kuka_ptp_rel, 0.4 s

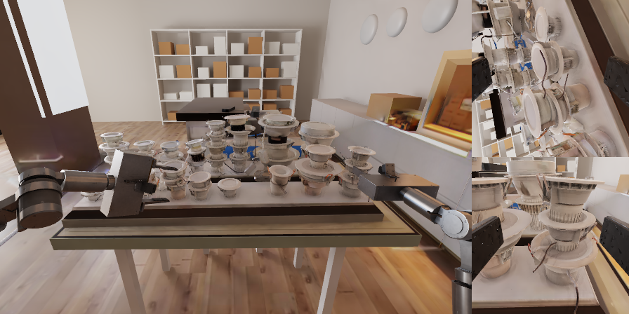R joints 138 -75 -80 -98 20 64 -8, 727 -441 157, 100 1 -9, 1 -100 -1, 80. L joints -145 -55 148 -117 -34 54 55, 662 215 144, 70 -58 -43, -33 27 -91, 94. Torso joints 57. Base. Camera 47 3 487, 93 0 -38, 0 -100 -1

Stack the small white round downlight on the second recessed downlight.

R: PTP_REL {A1 -0.95, A2 -7.87, A3 -5.41, A4 -2.93, A5 -6.38, A6 2.41, A7 2.52}
R: GRIP(80.0)
SET_base({forward 0.0, left 0.0, turn_left -0.11})
